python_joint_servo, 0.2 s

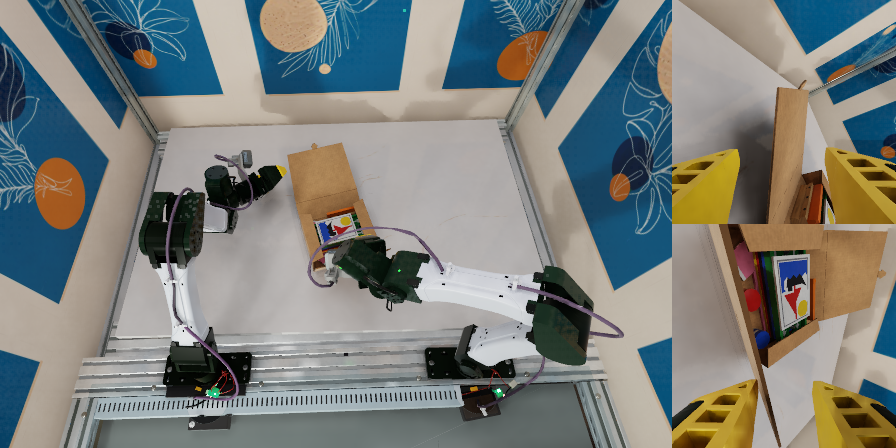R joints 64 76 51 -32 36 -45, 228 -67 144, 71 13 -69, 69 7 72, 36. L joints -3 124 58 54 48 -50, 494 155 95, 61 -78 -14, -33 -41 85, 59. Camera -170 -9 956, 50 1 -86, -2 -100 -2
right.servo_j([1.116, 1.324, 0.882, -0.564, 0.620, -0.779])
right.gripper.move(0.036)
left.servo_j([-0.052, 2.160, 1.007, 0.944, 0.839, -0.866])
left.gripper.move(0.059)

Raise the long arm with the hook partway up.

right.servo_j([1.004, 1.416, 0.977, -0.527, 0.554, -0.926])
left.gripper.move(0.060)
